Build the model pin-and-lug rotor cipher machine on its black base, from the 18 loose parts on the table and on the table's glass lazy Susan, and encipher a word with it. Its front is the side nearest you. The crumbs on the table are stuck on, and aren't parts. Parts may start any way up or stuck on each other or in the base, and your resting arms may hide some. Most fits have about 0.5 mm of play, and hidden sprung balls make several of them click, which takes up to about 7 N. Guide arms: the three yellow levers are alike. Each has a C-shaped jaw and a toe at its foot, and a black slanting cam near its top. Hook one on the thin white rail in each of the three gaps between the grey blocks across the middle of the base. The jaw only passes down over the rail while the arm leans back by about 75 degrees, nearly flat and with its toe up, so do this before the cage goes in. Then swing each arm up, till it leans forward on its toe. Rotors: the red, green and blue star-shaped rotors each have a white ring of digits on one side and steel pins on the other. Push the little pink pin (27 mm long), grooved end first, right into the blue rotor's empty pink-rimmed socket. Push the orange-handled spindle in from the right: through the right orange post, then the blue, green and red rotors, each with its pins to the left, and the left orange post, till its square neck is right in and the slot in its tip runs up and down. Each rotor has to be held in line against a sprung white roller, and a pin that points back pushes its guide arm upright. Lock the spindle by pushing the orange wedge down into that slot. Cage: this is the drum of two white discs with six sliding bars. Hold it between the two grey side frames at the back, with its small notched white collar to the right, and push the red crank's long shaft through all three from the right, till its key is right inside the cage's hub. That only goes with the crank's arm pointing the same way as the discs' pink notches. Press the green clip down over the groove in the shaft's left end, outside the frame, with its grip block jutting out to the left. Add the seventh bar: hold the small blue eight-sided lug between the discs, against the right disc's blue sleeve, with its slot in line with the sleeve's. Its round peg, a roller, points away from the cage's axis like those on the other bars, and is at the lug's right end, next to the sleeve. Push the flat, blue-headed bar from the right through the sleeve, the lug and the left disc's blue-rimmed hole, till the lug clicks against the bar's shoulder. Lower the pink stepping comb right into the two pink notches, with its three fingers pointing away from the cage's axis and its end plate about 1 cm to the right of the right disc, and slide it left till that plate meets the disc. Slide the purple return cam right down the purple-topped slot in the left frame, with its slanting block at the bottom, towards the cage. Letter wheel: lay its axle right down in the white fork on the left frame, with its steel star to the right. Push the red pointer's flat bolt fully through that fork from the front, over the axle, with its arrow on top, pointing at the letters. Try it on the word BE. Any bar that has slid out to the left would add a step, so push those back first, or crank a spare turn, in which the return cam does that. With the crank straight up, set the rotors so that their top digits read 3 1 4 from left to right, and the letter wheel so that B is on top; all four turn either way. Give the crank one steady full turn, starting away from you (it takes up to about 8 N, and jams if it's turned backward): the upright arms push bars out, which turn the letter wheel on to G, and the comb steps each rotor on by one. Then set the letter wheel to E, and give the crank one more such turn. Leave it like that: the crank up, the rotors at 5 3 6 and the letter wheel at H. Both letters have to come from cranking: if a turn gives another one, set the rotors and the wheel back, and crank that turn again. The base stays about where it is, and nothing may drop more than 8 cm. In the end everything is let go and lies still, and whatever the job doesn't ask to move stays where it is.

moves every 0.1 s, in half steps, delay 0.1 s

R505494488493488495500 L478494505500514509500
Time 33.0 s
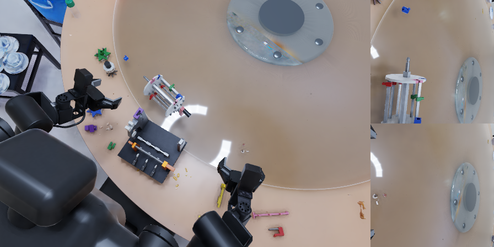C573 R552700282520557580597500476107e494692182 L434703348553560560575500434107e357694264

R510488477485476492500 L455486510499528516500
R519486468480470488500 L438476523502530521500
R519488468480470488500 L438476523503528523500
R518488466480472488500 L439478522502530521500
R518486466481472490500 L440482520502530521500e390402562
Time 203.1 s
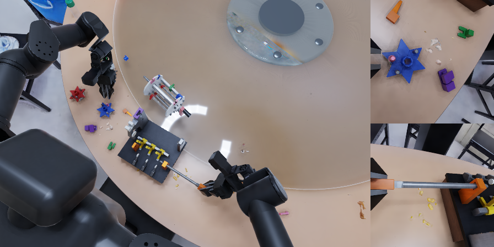C573 R522730257436576485543551574014e556639195 L413742357490587452402501521015e390649344

R497498504
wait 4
R505498497499498498490
R511496494
R514498493
R515500490
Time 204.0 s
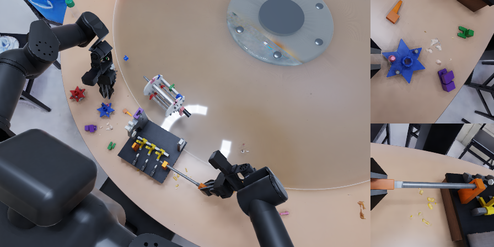C573 R523730257437576485543550575014e556639195 L413742357490587452402501521015e390649344

R511500490
R511500490
R511502490
R509502491
R508502489
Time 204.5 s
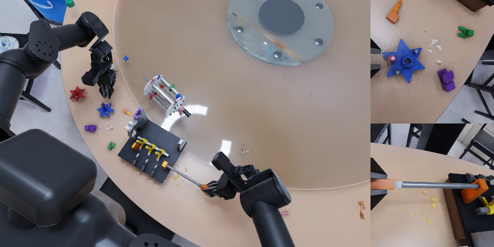C573 R525729256437576485543550575014e556638194 L413742357490587452402501521015e390649344

R511502487
R508502489
R504502491
R501504493
R501504493
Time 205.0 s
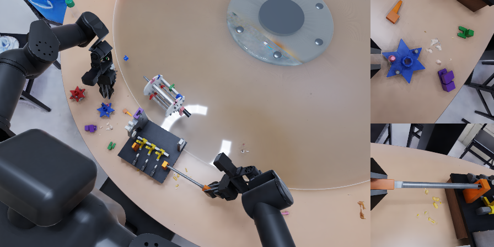C573 R526730255437576485543550575014e556638193 L413742357490587452402501521015e387647344

R501502493
R501502493
R502502495
R502502495
R500502496
R501502497
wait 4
L502486499503486496540
L501474497505472493540
L495462496504464491540
L503464492503464489540
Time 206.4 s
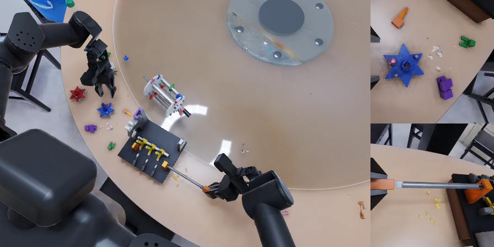C573 R526730255437576485543550575014e556638193 L413738357502588453400504504056e377640344

L502468490505466488540
L501470488506464486537
L502474486506464486522
L502476486506464486510
L502478483505466484500
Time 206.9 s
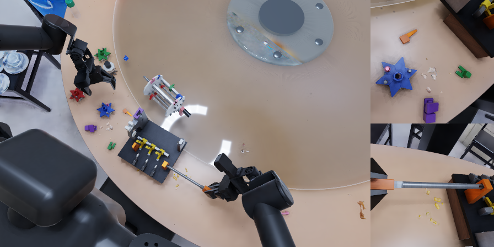C573 R526730255437576485543550575014e556638193 L414732355526589463405516472106e353631338

L501480484505466484500
L502484481505466484500
L502486481504466482500
L501488479504466482500
L502488481505466484500
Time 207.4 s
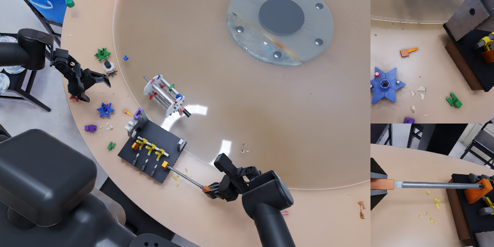C573 R526730255437576485543550575014e556638193 L413729351548585479422530446106e334632324

L502488478506466481500
L502490478506466481500
L500494478504466482500
L500496478504468482500
L499498476504468482500
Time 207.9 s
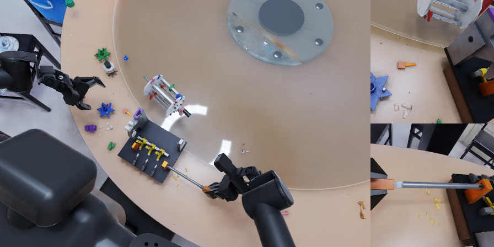C573 R526730255437576485543551575014e556638193 L414727347564577501447545428106e322636306

L499500476503466480500
L498502474503466480500
L496504475504468482500e480520431
L498504474504468482500e485522436
L501502479505466479500
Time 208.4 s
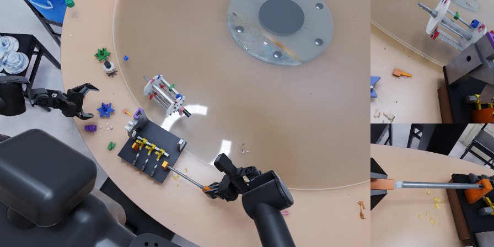C573 R526730255437576485543551575014e556638193 L413727342572564525480555419106e316640291

L500504478503468480500
L497506477503468480500
L500506478503468480500
L500510478501468479500
L501510479501468479500
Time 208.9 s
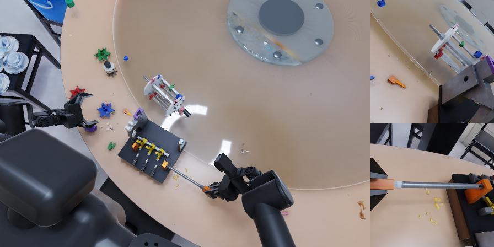C573 R526730255437576485543551575014e556638193 L412728338571550549514559420106e315646279

L499510480502468478500
L497510481502466478500
L498512483501466479500
L501514484501468479500
L501514484502468478500
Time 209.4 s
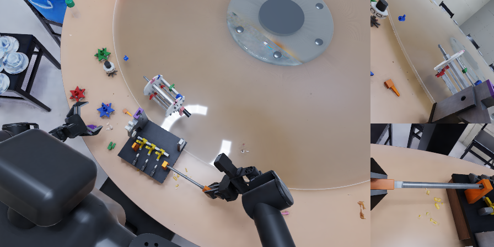C573 R526730255437576485543551575014e556638193 L411731334560534572550554433106e320657264

L499516485501468479500
L500516487500468478500
L499514489500468478500
L498518488498468479500
L499518489497468477500
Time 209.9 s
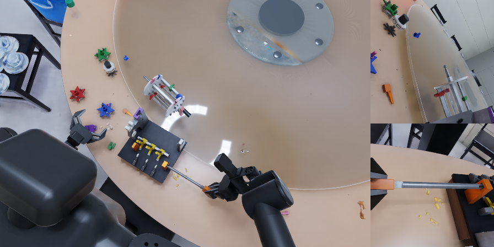C573 R526730255437576485543551575014e556638193 L410734331544525586574543449106e328667252

L500520491497468477500
L499520494497468477500
L499520494494468476500
L500522496494470476500
L501522497494470476500
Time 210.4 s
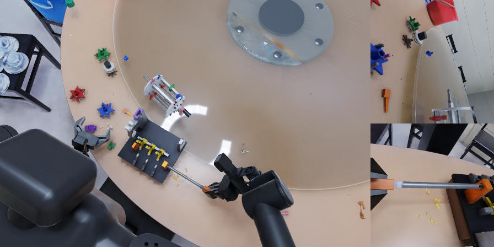C573 R526730255437576485543551575014e556638193 L409739329521521595594522474106e341677242

L499524498493470477500
L500524500492470475500
L501524506493472477500e532530510
L502522512493474477500e524530524
L508514520495488487500
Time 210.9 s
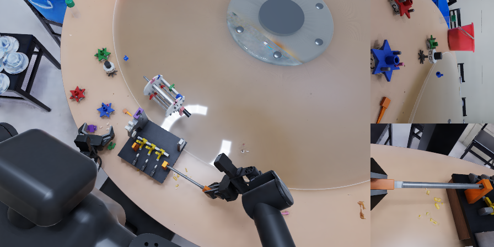C573 R526730255437576485543551575014e556638193 L408745330503525597600502496106e349683240

L507508521
L503506519
L499504516e488508533
L501504515e487508536
L506502515
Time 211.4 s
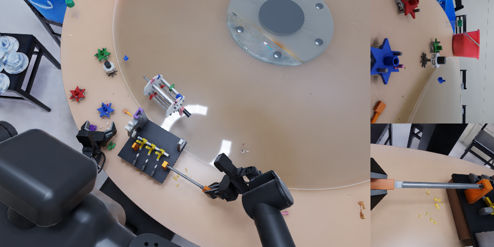C573 R526730255437576485543551575014e556638193 L409747335502526596600500498106e350686245

L504504512
L501504511
L502502508
L500500504e495502516
Le494502514
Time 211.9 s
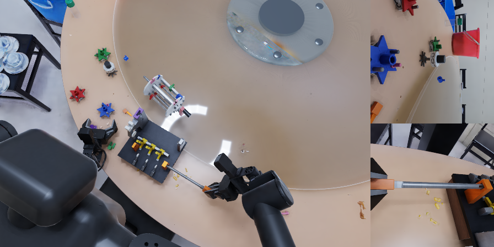C573 R526730255437576485543551575014e556638193 L409747336502526596600500498106e349687248

hold
hold
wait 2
L502506521
L503510537
L504506543
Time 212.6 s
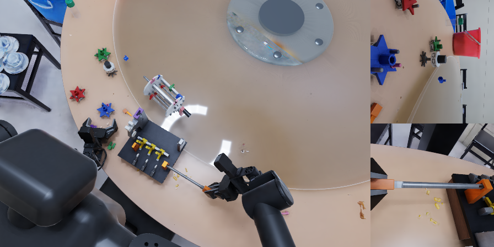C573 R526730255437576485543551575014e556638193 L409748340502527596600500498106e349688251

L502506535
L500506527
L500504522
L500504518
L499502516
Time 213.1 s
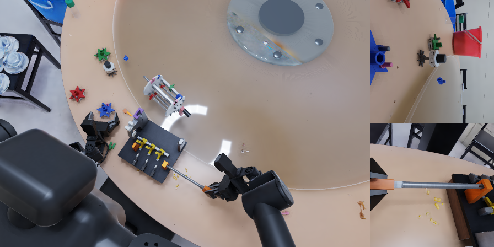C573 R526730255437576485543550575014e556638193 L410750346502526596600500498106e351690254

L499502512
L500502513
L500504513e498504519
L500502513e498504519
L501500506502500499460
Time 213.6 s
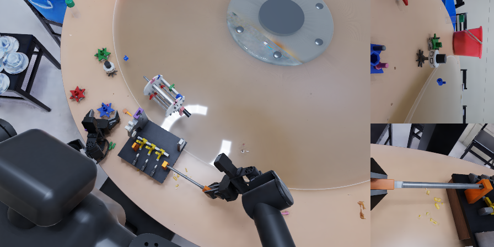C573 R526730255437576485543550575014e556638193 L410750349502526597600500498103e351691257

L501500502502500499460
L500502500500500500460
L500500500500500500460
L502500499500500500460
L502500499500500500460
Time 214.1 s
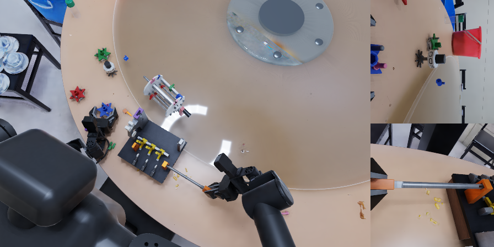C573 R526730255437576485543550575014e556638193 L409750349502526597600500498083e351691257

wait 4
L500492500
L500484500
L498460501
L496440502
L498456501
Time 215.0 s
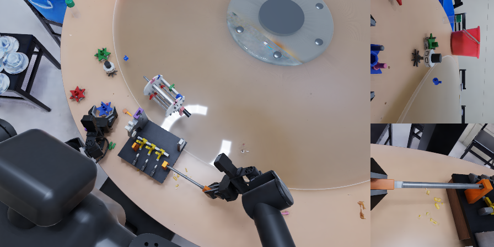C573 R526730255437576485543550575014e556638193 L410743349502526597600500498083e349689257

L498484501
hold
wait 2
L520478503508510494490
L541456506514518488490
L554444504519524484490
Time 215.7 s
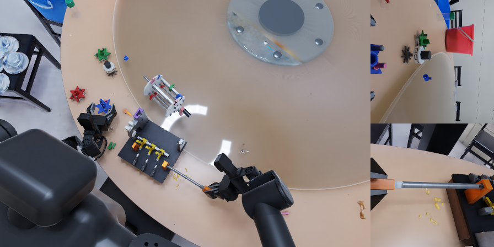C573 R526730255437576485543550575014e556638193 L413738350509521597600496492083e346688258

L557436502521526480490
L558436499522528482490
L559436496523528484490
L557434493523528484490
L555434489523528484490
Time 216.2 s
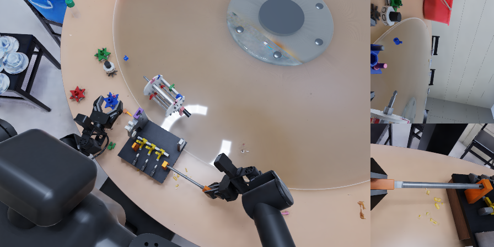C573 R526730255437576485543550575014e556638193 L429719349537495593592484463083e346688263

L553432486524528485490e509508513
L552432482524526485490e511508512
L546432481524524485490
L549432477527528486490
L547434473528528488490
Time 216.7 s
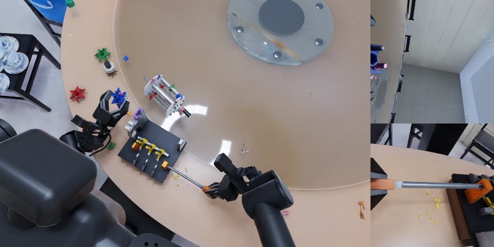C573 R526730255437576485543550575014e556638193 L441703344554473580579483441083e347690267

L545436470528526488490
L543436466528526488490
L541436465528526488490
L537438463528526488490
L534440457530526489490
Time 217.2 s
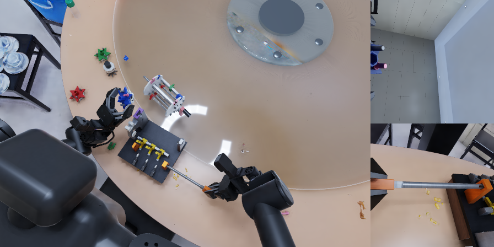C573 R526730255437576485543550575014e556638193 L451687335566449556561493421083e351692275

L533444456531524491490
L531446455529524492490
L528450454529524492490
L524456456529522492490e525508526
L522462459526520493490e524508521
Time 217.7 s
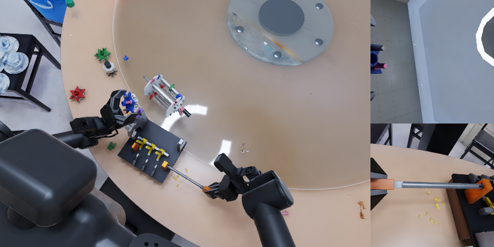C573 R526730255437576485543550575014e556638193 L459673322570432522542513410083e356694284

L518464461523518493490
L516466458525518492490
L516468458526518493490
L515472456526516493490
L513472455529516494490
